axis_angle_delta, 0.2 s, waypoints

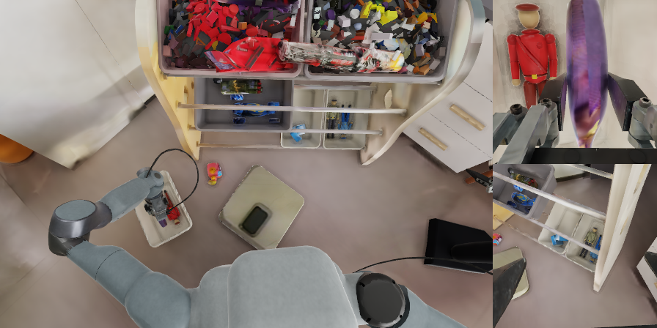R 295 -578 689, 72 37 -59, 47 -88 1, 101. L 323 416 88, -21 15 -96, -38 90 23, 34. Camera 102 48 1452, 29 -3 -96, -9 -100 0

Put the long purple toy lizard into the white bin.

left position: 0.0 1.4 -3.2; rotation: 0.89 0.28 0.35 0.7; gripper: 0.0
